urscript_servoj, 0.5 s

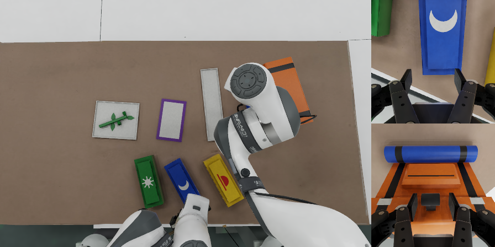R joints 60 21 -47 -98 -13 113 -82, 621 -274 190, 11 -42 -90, 97 24 1, 51. L joints -20 -8 -46 -136 -7 131 -85, 234 -18 95, 0 0 -100, 47 -88 0, 64. Camera 450 -11 870, 12 1 -99, -1 -100 -1
servoj([1.0474, 0.3669, -0.8127, -1.7179, -0.2225, 1.9768, -1.4285]) # right
rq_move(105) # right
servoj([-0.3433, -0.1356, -0.7963, -2.3822, -0.1156, 2.2918, -1.4874]) # left
rq_move(69) # left

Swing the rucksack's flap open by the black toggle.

servoj([1.0452, 0.3669, -0.8100, -1.7159, -0.2142, 1.9677, -1.4285]) # right
servoj([-0.3443, -0.1357, -0.7948, -2.3823, -0.1155, 2.2918, -1.4875]) # left
rq_move(68) # left
